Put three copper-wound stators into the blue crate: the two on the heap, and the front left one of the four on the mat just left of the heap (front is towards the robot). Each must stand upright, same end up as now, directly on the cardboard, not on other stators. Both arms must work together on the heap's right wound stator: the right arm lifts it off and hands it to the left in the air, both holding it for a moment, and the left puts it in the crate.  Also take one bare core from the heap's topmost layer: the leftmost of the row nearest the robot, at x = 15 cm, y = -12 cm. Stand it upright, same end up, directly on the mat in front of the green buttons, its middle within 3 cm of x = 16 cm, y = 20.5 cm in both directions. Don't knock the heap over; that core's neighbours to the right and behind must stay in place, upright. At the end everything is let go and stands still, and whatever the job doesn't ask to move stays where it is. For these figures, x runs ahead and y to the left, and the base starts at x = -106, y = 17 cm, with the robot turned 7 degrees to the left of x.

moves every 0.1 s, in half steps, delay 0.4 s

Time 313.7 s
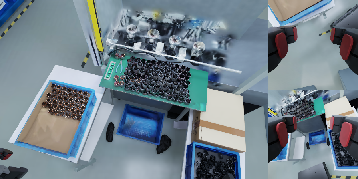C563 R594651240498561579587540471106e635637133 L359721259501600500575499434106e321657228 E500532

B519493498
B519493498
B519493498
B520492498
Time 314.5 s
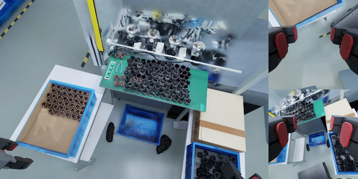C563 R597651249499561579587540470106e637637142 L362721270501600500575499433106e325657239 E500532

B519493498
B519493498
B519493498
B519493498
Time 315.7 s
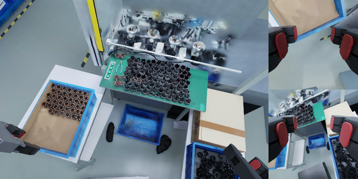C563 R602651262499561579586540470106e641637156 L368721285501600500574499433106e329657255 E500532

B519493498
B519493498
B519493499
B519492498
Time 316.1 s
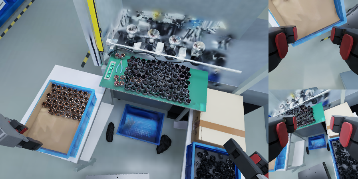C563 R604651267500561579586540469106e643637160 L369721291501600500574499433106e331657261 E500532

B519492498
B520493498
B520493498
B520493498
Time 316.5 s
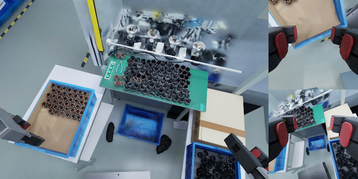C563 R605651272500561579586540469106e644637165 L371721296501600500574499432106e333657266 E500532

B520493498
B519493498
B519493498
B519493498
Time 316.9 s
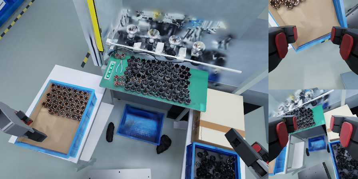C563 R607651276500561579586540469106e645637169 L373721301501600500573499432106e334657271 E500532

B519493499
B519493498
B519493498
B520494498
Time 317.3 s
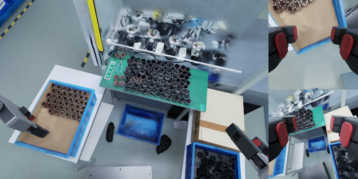C563 R609651281500561579586540469106e647637174 L375721306501600500573499432106e336657277 E500532

B520495499
B520496500
B520496500
B520497500
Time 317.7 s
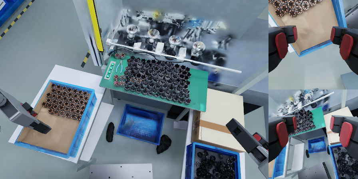C563 R610651285500561579586540468106e648637178 L376721312501600500573499432106e337657282 E500532

B520497500
B520497500
B520497499
B520497499
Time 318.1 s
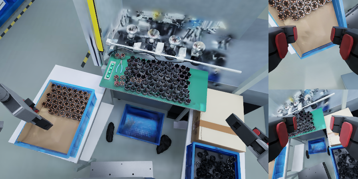C563 R611651290500561579586540468106e649637183 L377721317501600500573499432106e338657287 E500532

B520497500
B520497500
B520497500
B520497500
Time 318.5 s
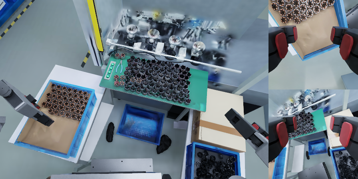C563 R612651295500561579586540468106e649637188 L378721322501600500573499432106e339657292 E500532

B520497500
B520497500
B520497500
B520497500
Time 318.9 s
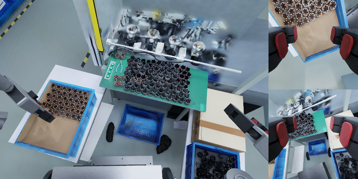C563 R612651300501561579586540468106e650637193 L378721327501600500573499432106e339657297 E500532

B520497500
B520497500
B520497500
B520497500
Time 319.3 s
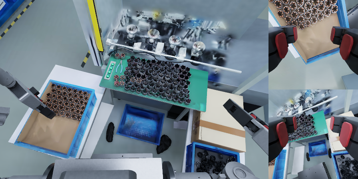C563 R612651305501561579586540468106e650637198 L378721332501600500573499432106e340657302 E500532

B520497500
B520497500
B520497500
B520497500
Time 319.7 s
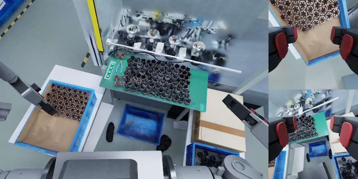C563 R613651310501561579586540468106e651637203 L379721337501600500573499432106e340657307 E500532

B520497500
B520497500
B520497500
B520497500
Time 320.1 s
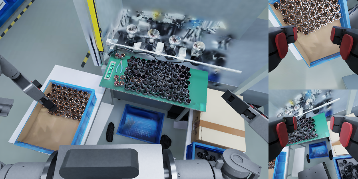C563 R613651315501561579586540468106e651637208 L379721342501600500573499432106e340657312 E500532

B520497500
B520497500
B520497500
B520497500
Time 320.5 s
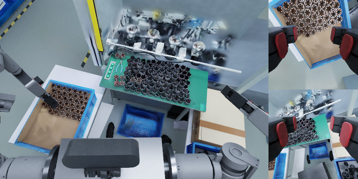C563 R614651321501561579586540468106e651637213 L380721347501600500573499432106e341657317 E500532

B520497500
B520497500
B520497500
B520497500
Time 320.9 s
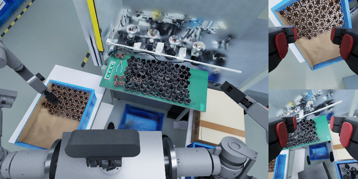C563 R614651326501561579586540468106e652637218 L380721352501600500573499432106e341657322 E500532

B520497500
B520497500
B520497500
B520497500
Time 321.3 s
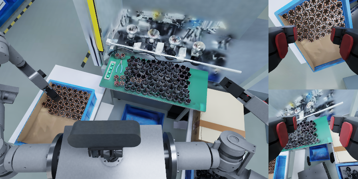C563 R614651331501561579586540468106e652637223 L380721357501600500573499432106e342657327 E500532

B520497500
B520497500
B520497500
B520497500
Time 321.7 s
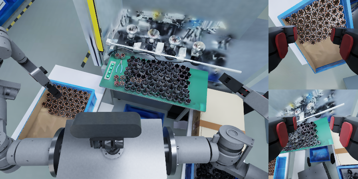C563 R615651336501561579586540468106e653637228 L381721362501600500573499432106e342657333 E500532

B515498500
B510498500
B506499500
hold
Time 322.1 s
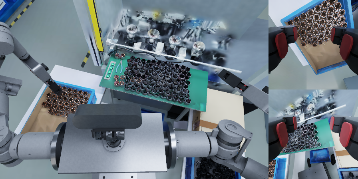C563 R615651341501561579586540468106e653637233 L381721367501600500573499432106e342657337 E500532

hold
hold
E535581
E535581
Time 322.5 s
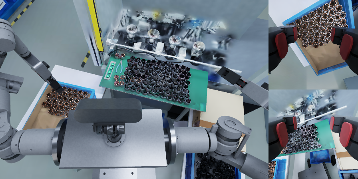C563 R615651344501561579586540468106e653637236 L381721370501600500573499432106e343657340 E501533

E514538
E501505
hold
hold
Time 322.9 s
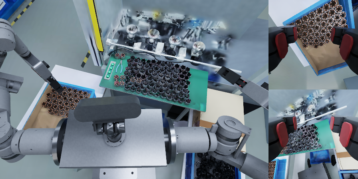C563 R615651344501561579586540468106e653637236 L381721370501600500573499432106e343657341 E504541

L498502498e498500498
L497506494497496495500e489504492
L494514485493492493500e480510483
L491520477491490489500e469516474
L488524470490488486500e458520464
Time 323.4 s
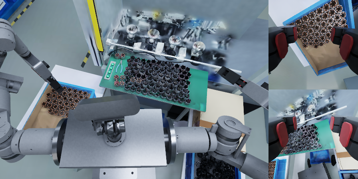C563 R615651344501561579586540468106e653637236 L381721370501600500573499432106e342658340 E507548

L485528466488484484500e450520453
L481526463488478482500e445518442
L477524463489476480500e441516431
L473518464491474481500e440508423
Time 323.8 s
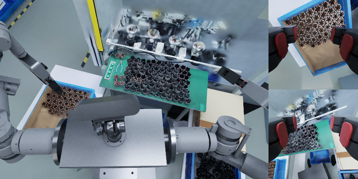C563 R615651344501561579586540468106e653637236 L380724367507600495577492436106e337660336 E507548

L466512467493470481500e439500413
L459504474495468481500e442488407
L452494481496466483500e448474404
L447482489500466488500e455458401
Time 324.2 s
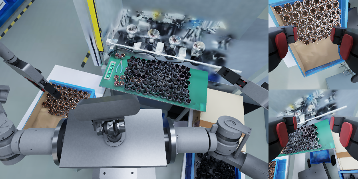C563 R615651344501561579586540468106e653637236 L375729360522597490583476450106e326663324 E507548

L440472498505466493500e465444402
L434460509508466497500e474428406
L431446519512470504500e487412416
L431434531515474508500e502400430
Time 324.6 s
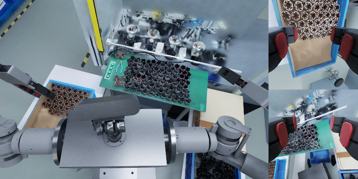C563 R615651344501561579586540468106e653637236 L367729355536593494589464471106e315659305 E507548

L437424544517480510500e516388444
L452414556518486515500e530380460
L473410565520492519500e543378480
L496410576519500523500e557380498
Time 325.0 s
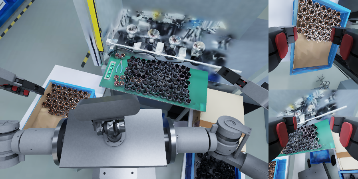C563 R615651344501561579586540468106e653637236 L353720358536593509593465489106e311644287 E507548

L523412586519508523500e570384520
L556422593515514522500e580392537
L588438593513520522500e590404553
L623462592511528520500e596418564
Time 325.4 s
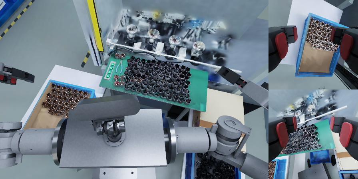C563 R615651344500561579586540468106e653637237 L344701370524594525597477494106e318620280 E507548

L650486583508532515500e601434573
L674508568504534513500e604448579
L693532551501538510500e606464581
L702554528497540506500e606480581
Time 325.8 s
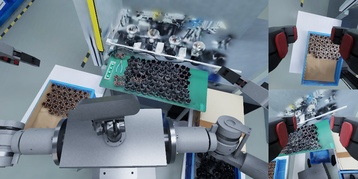C563 R615651344500561579586540468106e653637237 L358686389513593534598494480106e334599287 E507548

L705570504494538503500e602492577
L702580481492536501500e597504572
L695586462490534499500e590512565
L679586446488532496500e583518556
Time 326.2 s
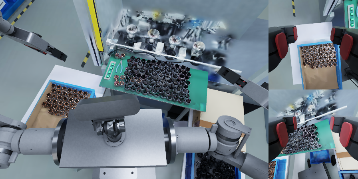C563 R615651344501561579586540468106e653637237 L395689402514593533589503455106e355589302 E507548

L660580435489530494500e574522549
L639570430489524494500e563522539
L614560433489520494500e554522532
L589548442491516495500e543520524
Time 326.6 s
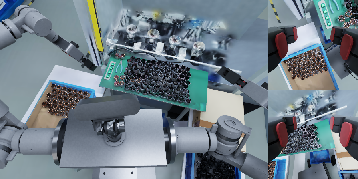C563 R615651344501561579586540468106e653637237 L436705398521595523575500434106e375590316 E507548

L563534454492512497500e530514516
L536520475496506499500e519510511
L514508490e506504503
hold
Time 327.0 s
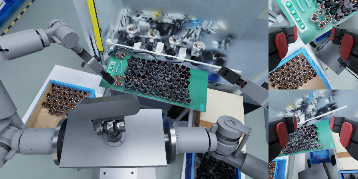C563 R615651344501561579586540468106e653637237 L463718384528595511563491422106e387594324 E507548

hold
hold
hold
L502510502500500502500e512504504
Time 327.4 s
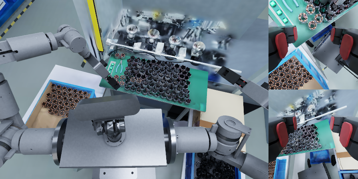C563 R615651344501561579586540468106e653637237 L470722380529595508559489420106e392596326 E507548

L505538509500498512500e549516511
L511568512501498520500e593530517
L517584508501500524500e613542514
L518578502501500524500e606546509
L514554498502500516500e572534502
L505524497501502506500e529512498
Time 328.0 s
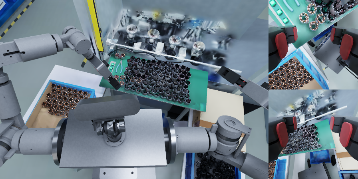C563 R615651344500561579586540468106e653637237 L471727382524597509560492421106e398598327 E507548

L500506498
L500498500
hold
hold
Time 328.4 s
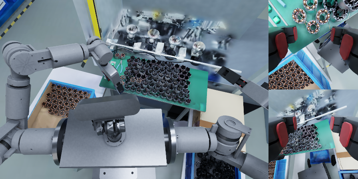C563 R616651344501561579586540468106e653637236 L474741382511599509561501421106e415605329 E507548

L500500500500500500460
L500498500500500500460
L500498500500500500460
L500500500500500500460e491506509
L500500500500500500472e491506509
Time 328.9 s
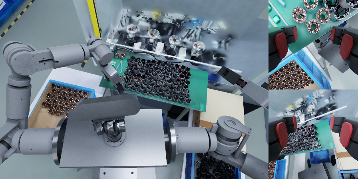C563 R616651344501561579586540468106e653637236 L474741382510599509561501420077e416605329 E507548

hold
hold
L498474500e495492495
L496430497e488478484
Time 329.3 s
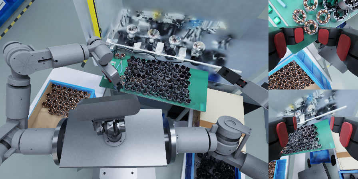C563 R616651344501561579586540468106e653637236 L474740382511599510560501420013e415605329 E507548

L496420497e488474482
L498456500e493486491
L500488500
hold
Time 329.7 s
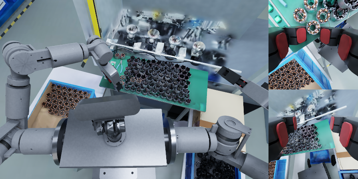C563 R616651344501561579586540468106e653637236 L474737382510599509561501420014e415605329 E507548

hold
hold
L496500497e496500501
L493500489496504499497e485500508
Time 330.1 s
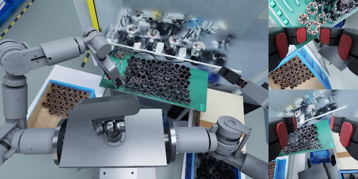C563 R616651344501561579586540468106e653637236 L474728382511599510561501421014e413602327 E507548

L487500478492510497497e470504516
L480500469489516494497e450504524
L471498460487522494497e435510530
L466498455485526492497e421514534
L458496450485530488497e405522533
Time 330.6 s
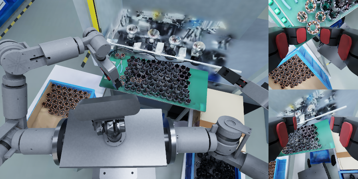C563 R616651344501561579586540468106e653637236 L473728380511599508559499419014e411602328 E507548

L450494449486532484497e391530532
L442492450488536482497e381540528
L434494453491538481497e376552522
L425496458493538477497e369564511
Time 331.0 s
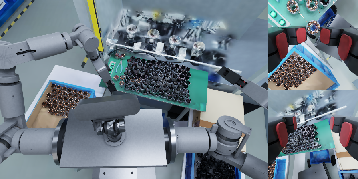C563 R616651344501561579586540468106e653637236 L467728371517598496544488411014e397605334 E507548

L416498462497536475497e365572498
L408504465501536476497e365580482
L399512470507534477497e367588466
L389520473511530477497e372590448
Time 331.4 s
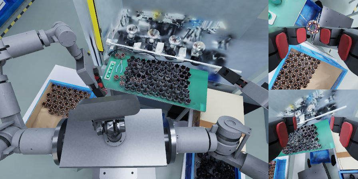C563 R616651344501561579586540468106e653637236 L455727360527595482516477404014e372613338 E507548

L380528476515528480497e380588429
L374534473516524486497e394586415
L367540470519522491497e406580403
L361546465521518495497e418570388
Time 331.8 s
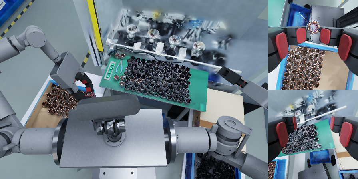C563 R616651344501561579586540468106e653637236 L435728353537590476486479403014e345630334 E507548

L358546459520516501497e431560380
L359544451518514504497e448548378
L360542445515512510497e460536378
L363538439514508514497e472526379
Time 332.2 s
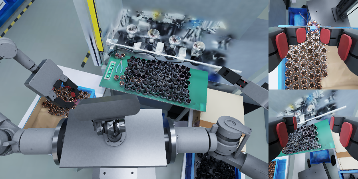C563 R616651344501561579586540468106e653637236 L409735347542589480466494406013e324647316 E507548

L369532436512508516497e483518383
L380526433508508515497e492508396
L393518437506506517497e498502409
L409510443504504517497e502498424
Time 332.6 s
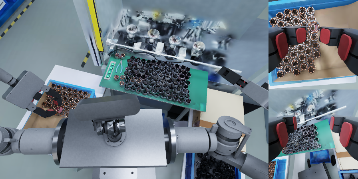C563 R616651344501561579586540468106e653637236 L380744336536592487456504410013e313656291 E507548

L426506452502504512497e504496438
L447504461501502510497e504494454
L469502476501500506497e503496474
L485500492e501498490
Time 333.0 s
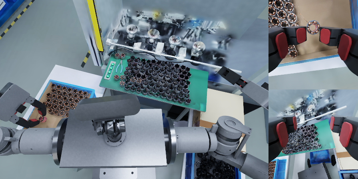C563 R616651344501561579586540468106e653637236 L357749323525596490451504413013e311658271 E507548

L494498499
hold
hold
hold
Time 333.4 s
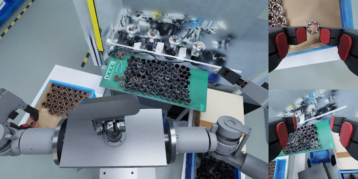C563 R616651344501561579586540468106e653637236 L348750316519598491449502414013e312658262 E507548

L498510502e499498504
L499538506e500494500
L499568506e501490496
L498584500e501488494
L499578496e501488496
L499552494e500490498
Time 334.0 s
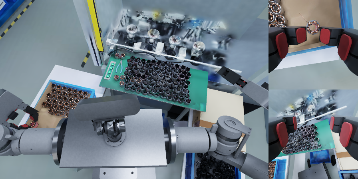C563 R616651344501561579586540468106e653637236 L347751316519598491449502414013e312657261 E507548

L499522496e500496502
L498504500
hold
hold
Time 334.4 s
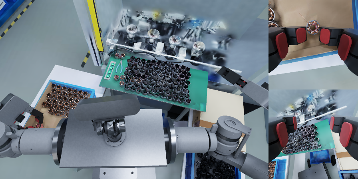C563 R616651344501561579586540468106e653637236 L348766316519598491449502414013e313655260 E507548

hold
L500500500500500500540
L500498500500500500540
L500498500500500500540
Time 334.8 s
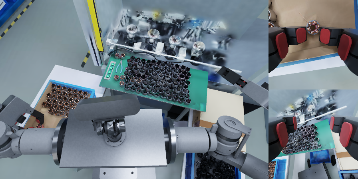C563 R616651344501561579586540468106e653637236 L348768316519598491449502414013e313655259 E507548

L500500500500500500540
L500500500500500500540
L500498500500500500527
L500498500500500500511
hold
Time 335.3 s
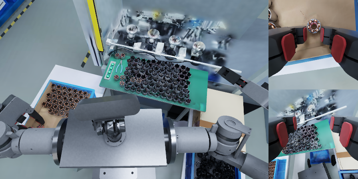C563 R616651344501561579586540468106e653637236 L347768316519598491449502414069e313655259 E507548

hold
hold
L500488502e499502506
L499460506e499506510
